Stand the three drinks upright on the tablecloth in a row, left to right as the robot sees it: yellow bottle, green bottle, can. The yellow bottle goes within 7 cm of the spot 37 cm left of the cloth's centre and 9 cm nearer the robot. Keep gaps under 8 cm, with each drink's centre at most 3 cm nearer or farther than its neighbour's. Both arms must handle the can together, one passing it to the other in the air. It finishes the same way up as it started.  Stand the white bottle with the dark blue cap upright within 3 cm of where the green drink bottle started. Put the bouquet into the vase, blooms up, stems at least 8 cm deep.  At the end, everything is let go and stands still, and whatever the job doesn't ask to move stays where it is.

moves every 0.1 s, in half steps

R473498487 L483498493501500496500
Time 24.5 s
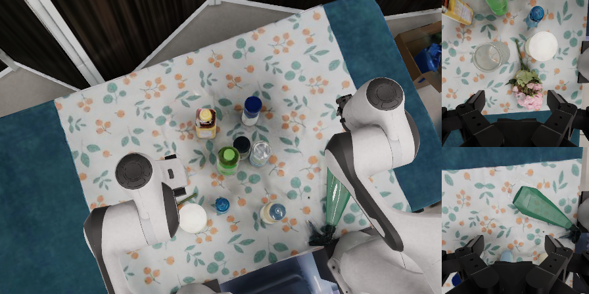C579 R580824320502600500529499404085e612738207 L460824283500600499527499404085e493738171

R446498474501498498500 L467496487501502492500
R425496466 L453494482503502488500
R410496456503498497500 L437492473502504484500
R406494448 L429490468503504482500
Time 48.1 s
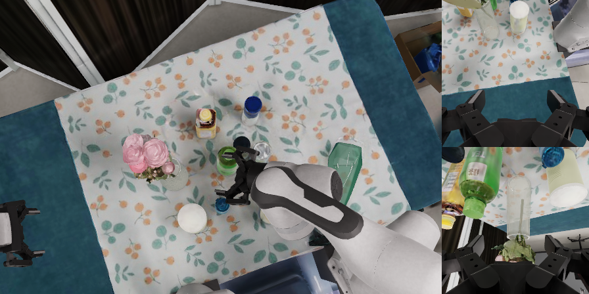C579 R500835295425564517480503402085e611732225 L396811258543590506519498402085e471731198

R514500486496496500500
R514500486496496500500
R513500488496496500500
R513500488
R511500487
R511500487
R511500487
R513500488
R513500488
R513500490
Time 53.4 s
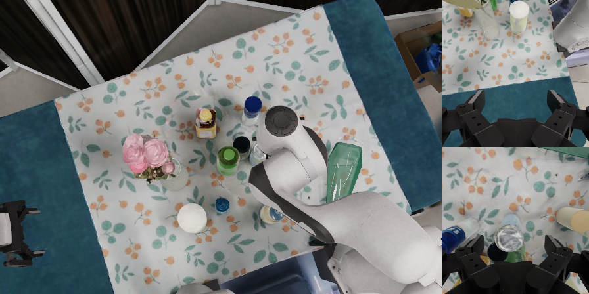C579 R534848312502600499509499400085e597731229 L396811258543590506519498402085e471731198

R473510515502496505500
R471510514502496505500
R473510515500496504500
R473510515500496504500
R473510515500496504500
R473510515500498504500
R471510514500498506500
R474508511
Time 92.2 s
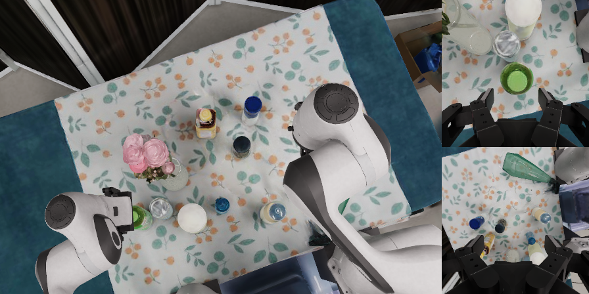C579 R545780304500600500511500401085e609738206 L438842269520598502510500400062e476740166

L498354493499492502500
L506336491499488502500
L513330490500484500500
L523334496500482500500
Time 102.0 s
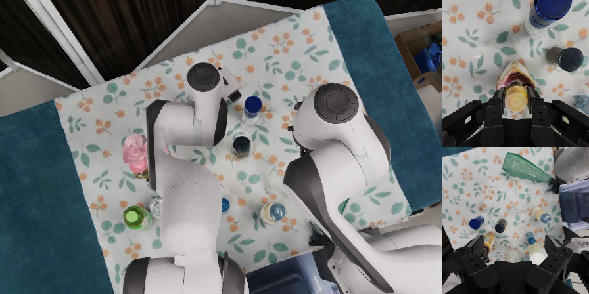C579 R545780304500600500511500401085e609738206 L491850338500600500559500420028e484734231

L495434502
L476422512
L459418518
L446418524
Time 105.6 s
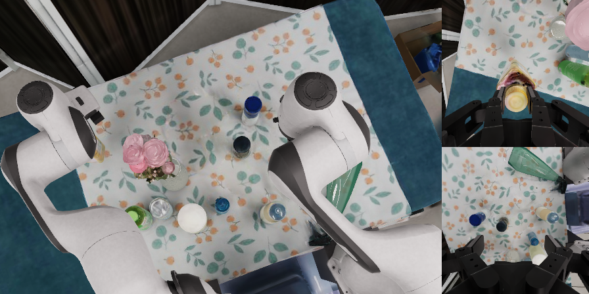C579 R539789311501600498518498402085e606734214 L413820314500600497562498421028e474731216

R494568549509478488500 L490500432507508498490
R492568553511476489500 L492502428507508498490
R489574560511474487500 L489506418506508500490
R494560547511478489500 L493504435506508500490
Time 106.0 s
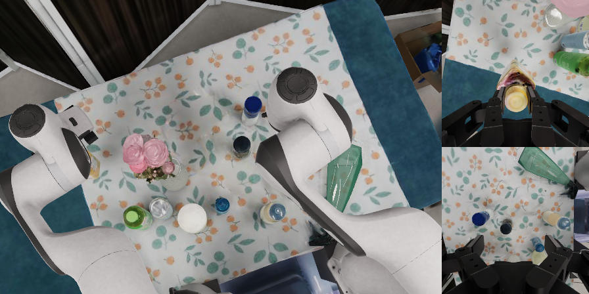C579 R535798317504600500525499403085e604732220 L410822303500600497562497421028e475730208

R494564549509478488500 L499504431507506498490
R492566553511476489500 L505506427507508498490
R489574560511474489500 L505510416508508501490
R494560547510478491500 L506506436508508501490e530502434
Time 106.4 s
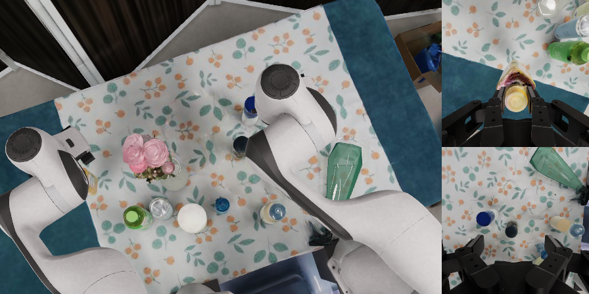C579 R532807323507600502533499405085e600731227 L409824292500600496562497421028e477730201

R494564549509478488493 L514508430509508499490e536506430
R492566553509476488493 L522510429508508501490
R489570560511474489493 L525514420506508500490
R493556551510478491500 L523508440506508500490
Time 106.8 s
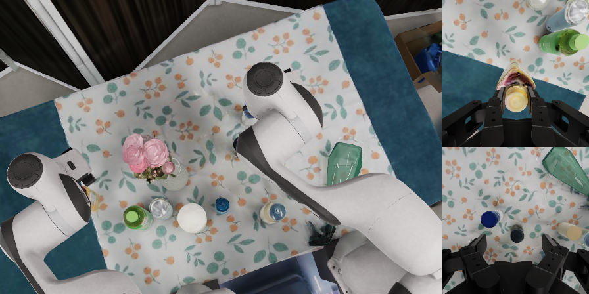C579 R529817329510599504540499408078e597730235 L410828281501600496562497421028e481730193

R492558553508476490500 L532510440508508501490
R491560557508474490500 L538512437508508501490
R486564563508472490500 L543518429507508503490
R488550553507478492500 L537512444508506501490
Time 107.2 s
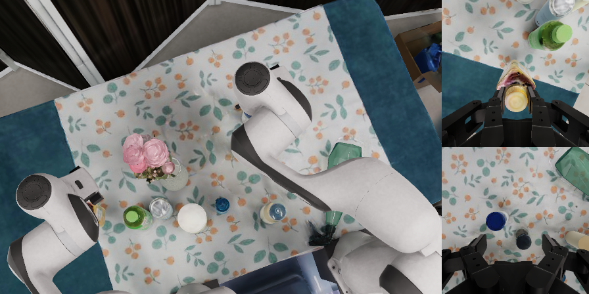C579 R526826335513599506547499412078e594730243 L414832271501600496561496421028e486732184

R486554557507478492500 L539520449510506502490
R487558561507476492500 L540528453510506502490
R486564563507476492500 L542536454507508503490
R490550554507480494500 L534528464508506501490
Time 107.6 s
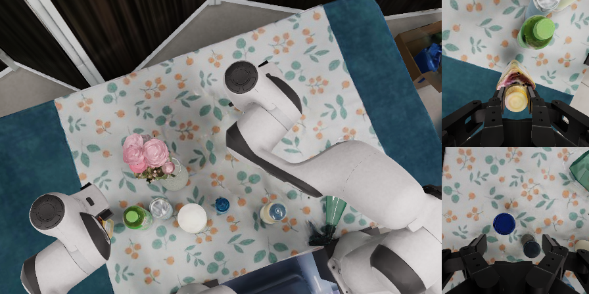C579 R524836340516598508553499415078e590731252 L419837263501600497561497421028e490735177

R496548543506484496500 L524530477508506501490
R501542535506486496500 L514528491508506501490
R505538530508488497500 L507528498507506503490
R507532526508490497500 L504526500506506502490
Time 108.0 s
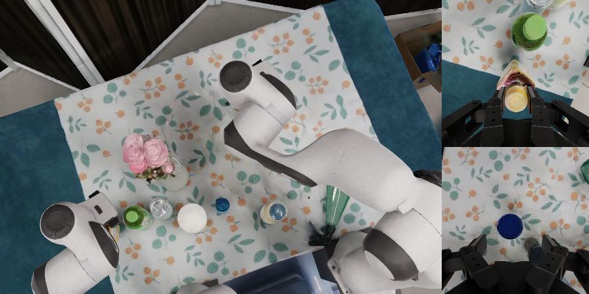C579 R522843343517598508556498417078e588732259 L422843260500600498561498421028e492736175

R508528524507492498500 L502522501506506502490
R509518521507494498500 L499512502504504500490
R512510520509494499500 L497510503
R512502520509496499500 L494510504
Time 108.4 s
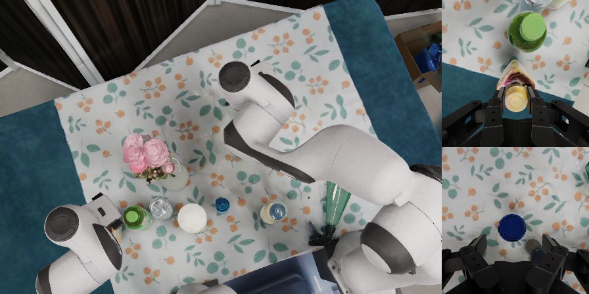C579 R522846344516598508557497418078e587733261 L423845259500600498561498420028e492736175

R512498518509496499500 L493514506
R513498516509496499500 L493518506
R511498515509496499500 L493522506
R511498515509496499500 L493516506
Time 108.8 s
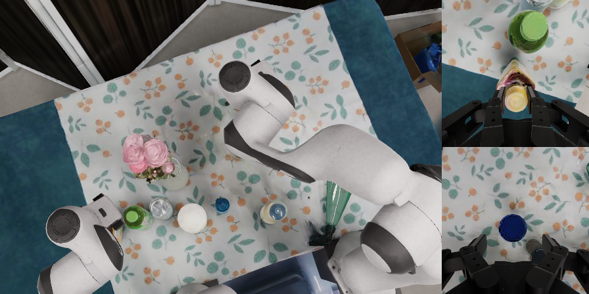C579 R522846344516598508557497418078e587733261 L423847259500600499561499421028e491735175

R511498515507496498500 L493510506
R513498516507496498500 L491504505
R513498516507496498500 L491502505
R513498516507496498500 L491500505
R511498515507496498500 L491500505
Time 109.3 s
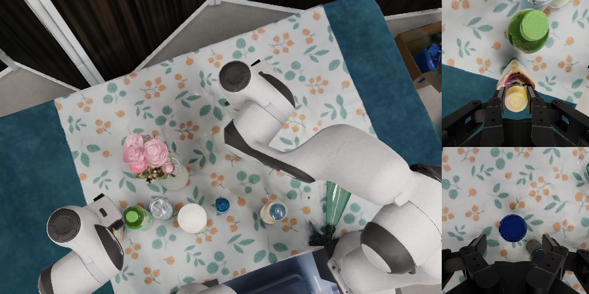C579 R522846344516598508557498418078e587733261 L423848259501600499561499421028e491735176

R511498515507496498500 L491500505
R510498513507496498500 L491500505
R507498509507496498500 L491500505
R506498507507496498500 L493500506
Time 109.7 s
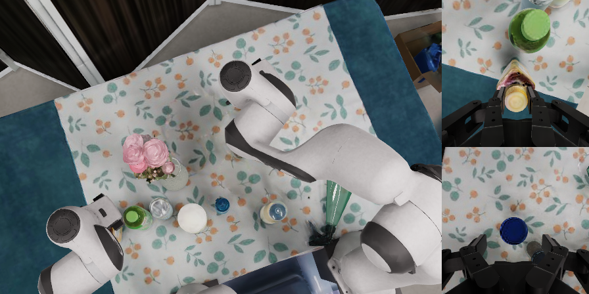C579 R523846345517598509558498418078e587733261 L422848260500600500560499420028e491735176

R506498507507496498500 L494500504
R506500507506496500500 L497500503
R508500507506496500500
R508500507504498500500
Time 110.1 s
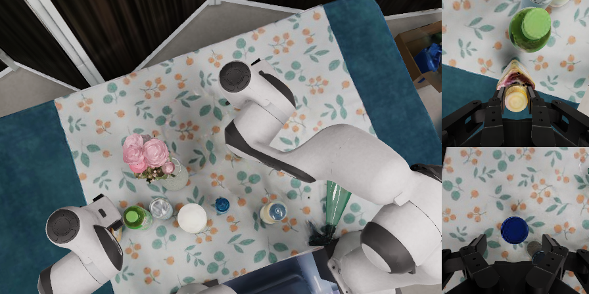C579 R522846345517598510558498419078e587733261 L422849260500600500560500420028e491735177

R509500506
R509500506 L497498503
R509500506
R509500506
R509500506
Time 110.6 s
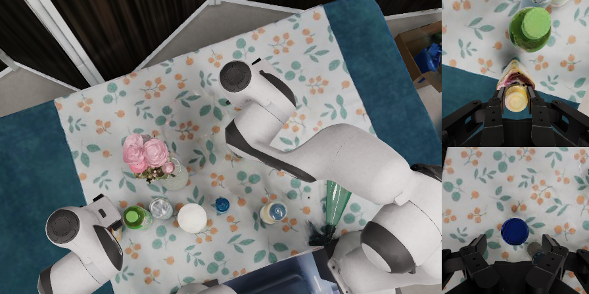C579 R523846345517598510558498419078e587733261 L422849260500600500559500419028e491735177

R506500502
R504500500
hold
R503498497
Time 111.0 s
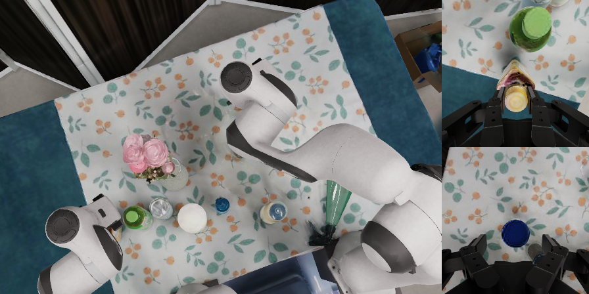C579 R523846346517598511559499419078e587733261 L422849260500600500559500419028e490735177

R503496499
R503496499
R503496499
R503496499
R503496499
R503496499
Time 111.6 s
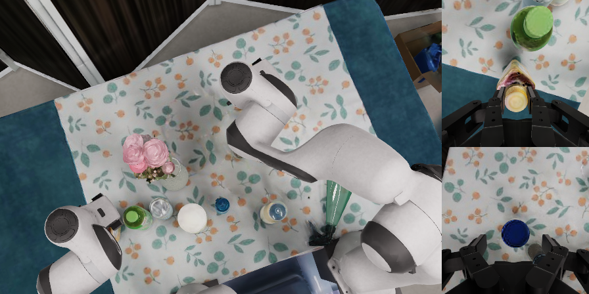C579 R523847346517598511559499419078e587733261 L421849260500600500559500419028e490735177

R504518500 L504500501500500500534
R506540502 L504500501500500500534
R507558503 L504500501500500500534
R505572504 L504502500500500500523
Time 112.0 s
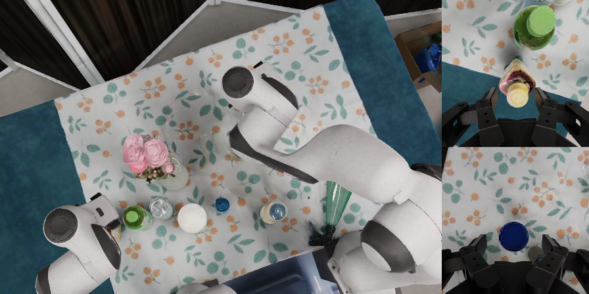C579 R524850346517598513559501419078e587733262 L420847261499600500559501420057e490735177

R501576509 L510478495498500499510
R500576511 L511452494
R497556512 L504424491499500497523
R497536512 L496406488501500498523
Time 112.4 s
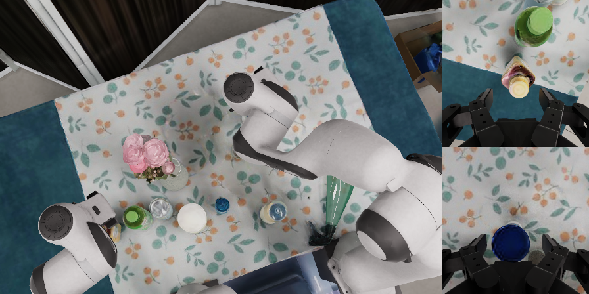C579 R525859345517598513559500419078e586735266 L419841260499600499559500419071e491735176

R496518511 L492404486503500499521
R496508511500500500460 L488410482503500497507
R496506511500500500460 L483418478
R494506509500500500460 L492448482
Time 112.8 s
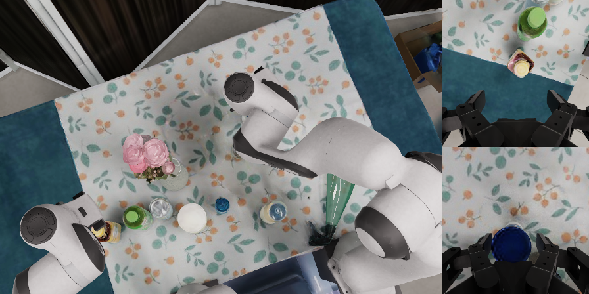C579 R525860346517598513559500419055e586735267 L414826259498600500559501419085e494737172

R494506509498500499460 L501476486
R495506507498500499460 L511498489
R495506507498500499460 L519508490500500494500
R493476506498500499460 L519510490500500494500
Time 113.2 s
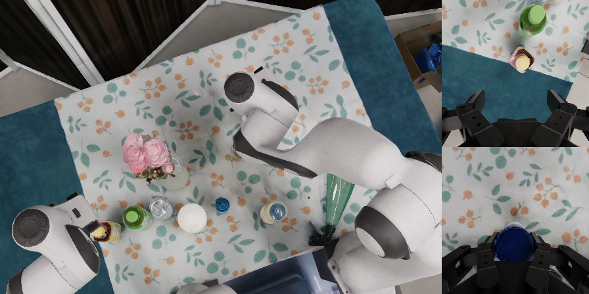C579 R525860346517598513559500419044e586735267 L413824259497600500559501419085e494737171

R493448506498500499460 L519510490500498494500
R474426501 L518510492500498494500
R457408489 L518510492
R448410479 L518510492
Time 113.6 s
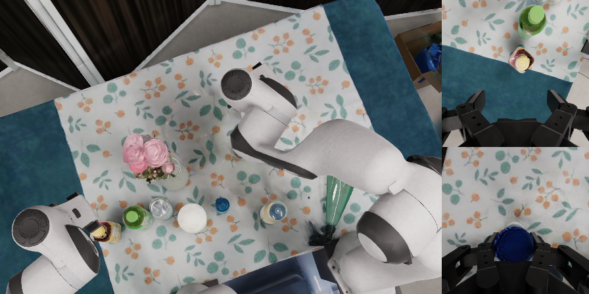C579 R523853347517597515559502419044e586734265 L413824258498600500559501419085e494737171

R430422466494500500490 L518510492
R420436458493500502490 L516510491
R412446455491500501490 L514508492
R409452451491502501490 L511508494
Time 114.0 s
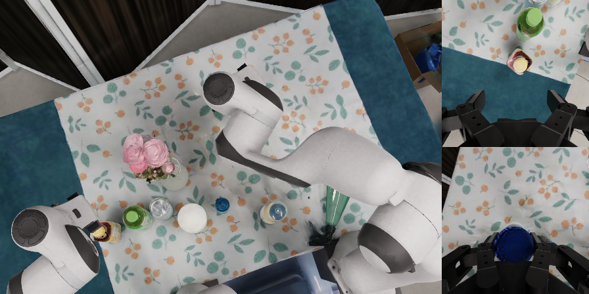C579 R514845344517597516560503420044e585734262 L414824258499600500559500419085e494737171

R408456449491502501490 L509508493
R406460448490504503490 L509508495
R413476436488504502490 L509506495
R420490424487504501490 L509506495
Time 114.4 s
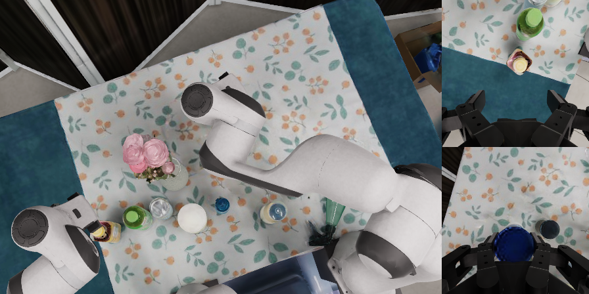C579 R503838337517597518560504420044e583734261 L414824258500600500559500419085e494737171

R429500418487502501490 L509506495
R446508408487502499490 L509506495
R459510402489502500490 L509506495
R471512398489504500490 L507506494
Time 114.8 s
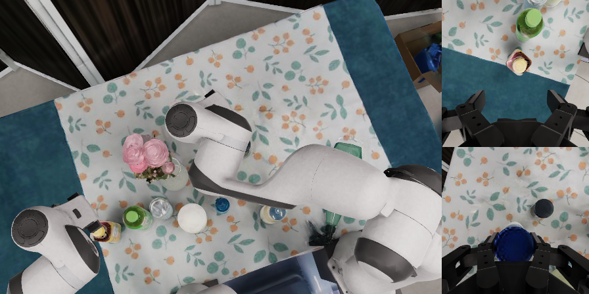C579 R494839324517597517560503420044e581734259 L414824258500600499559499419085e494737171

R497520398489504500490 L507506494
R522526399492504499490 L503502497
R537524407494502500490 L503500499
R552534428
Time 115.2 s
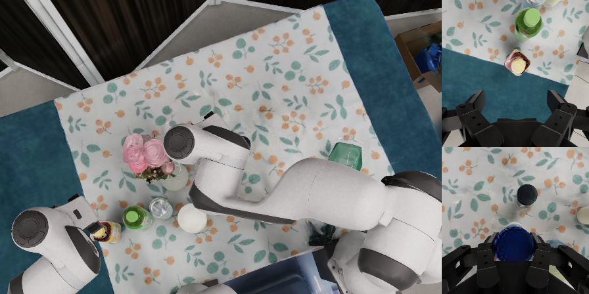C579 R495844313518597514560500420044e581733256 L414825257501600499559499420085e494737172

R558540450
R559542465496502505490
R542528476496504505490
R530526488494504504490
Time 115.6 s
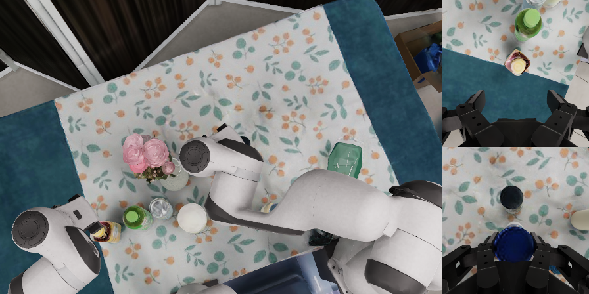C579 R503852308518597515560501420044e584732252 L415825257500600499559499419085e494738171

R517524496494504504490
R511524500494504504490
R506524500497502503490
R503520499
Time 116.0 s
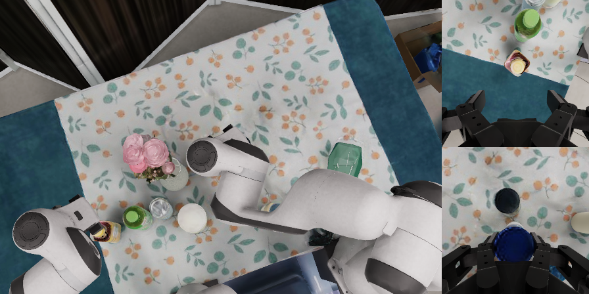C579 R506856308518597514560501420044e585732252 L415825257500600500559500419085e495738171

R500520500
R499520504
R497522507
R499524508
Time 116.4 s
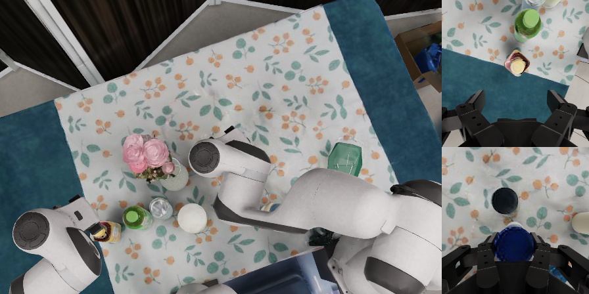C579 R507858308517598514560501420044e584732252 L415825257500600500559500419085e495738171

R497524507
R497518507
R495512507
R493506506
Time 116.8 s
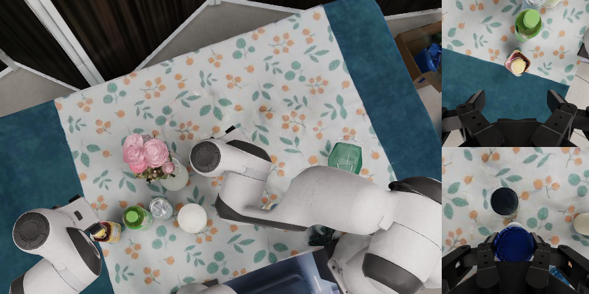C579 R507860308517598513559501420044e584732254 L415825257500600500559500419085e495738171

R494506504
R494506504
R494506504
R494506504
R494506504
R494506504
R494506504
R494506504
R494506504
R495504502
R496506500497500501534
R496506500497500501534
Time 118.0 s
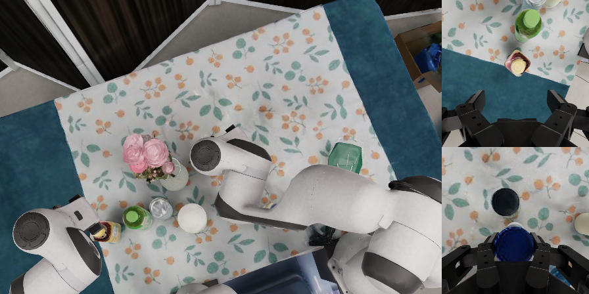C579 R507860309517598513559501419044e584732254 L415825257500600500559500419085e495738171

R494506500497500501534
R496504500498500499527
R493474495498500499515
R490442494
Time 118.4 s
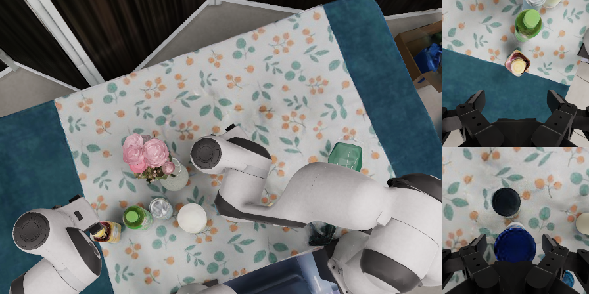C579 R507861309516598513559501419078e583733255 L415825257500600500559500419085e495738171

R488398491498500499507
R493362484499498497507
R498346478496498499507
R502344473
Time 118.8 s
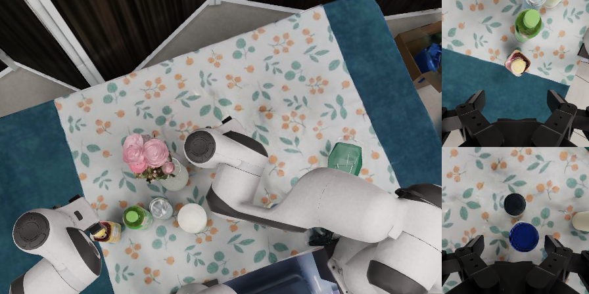C579 R504846312517598514557502418085e586731250 L415825257500600500559500419085e495738171

R506388468496496500500
R508434469494494500500
R509472467492494499500
R508490469490496498500
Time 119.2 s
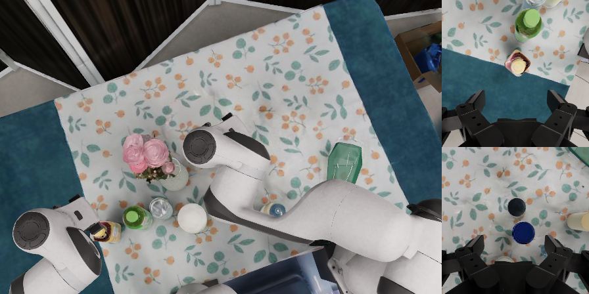C579 R504836311517597516558504418085e590730244 L415825257500600500559500419085e495738171

R508494469490496498500
R507494471490496498500
R507494471490496498500
R507494471490496498500
R507494471490496498500
R505494470489496500500
R504492474491496501500
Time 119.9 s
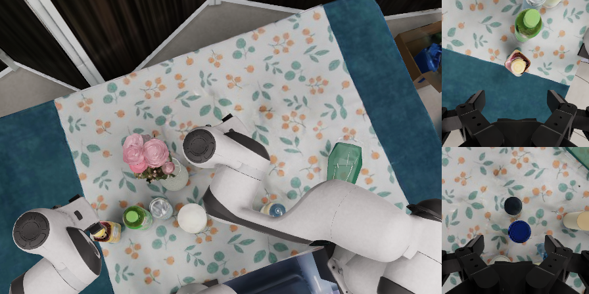C579 R505836310517598514558501419085e590730244 L415825257500600500559500419085e495738171

R505490483
R505488487
R506488490
R506488490
R506488490
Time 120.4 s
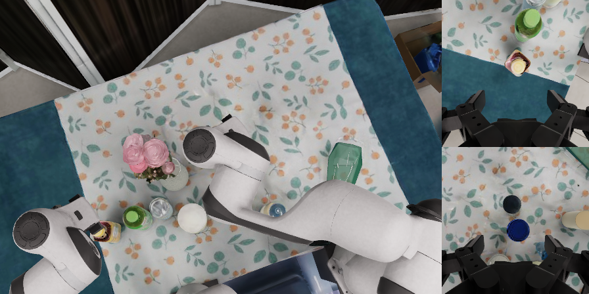C579 R505836309517598513559500419085e590730243 L415825257500600500559500419085e495738171

R506488490
R506488491
R505492493
R504496495
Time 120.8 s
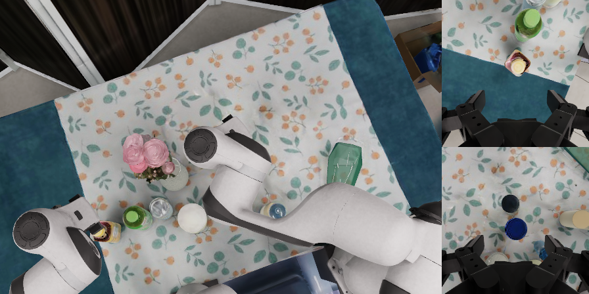C579 R505834308517598512559500419085e590730242 L415825257500600500559500419085e495738171

R503502497
R503506499
R503506499
R503506499
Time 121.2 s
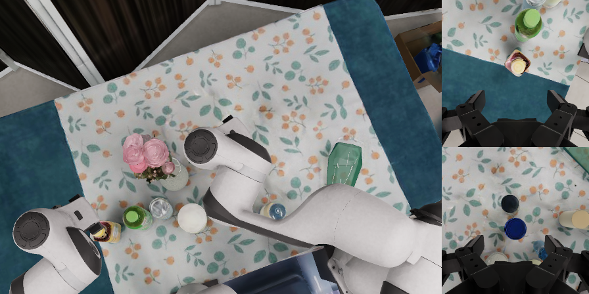C579 R505834308517598512559500419085e591730242 L415825257500600500559500419085e495738171

R502506501
R502504501
R502504501
R500504500
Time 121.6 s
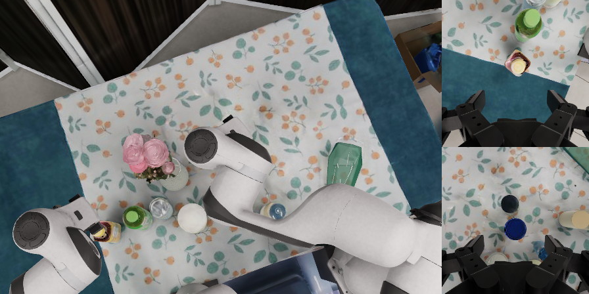C579 R505834308517598512559500419085e591730242 L415825257500600500559500419085e495738171

R501504498
R501504498
R501504498
R500504500
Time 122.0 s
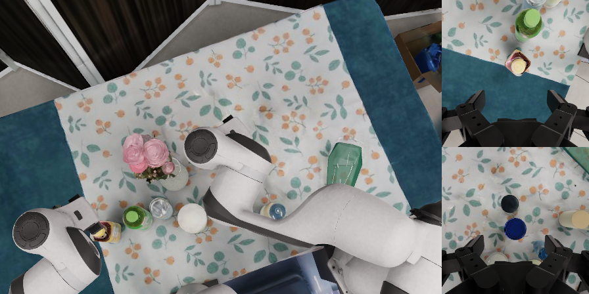C579 R505834308517598512559500419085e591730242 L415825257500600500559500419085e495738171

R500504500
R500504500
done
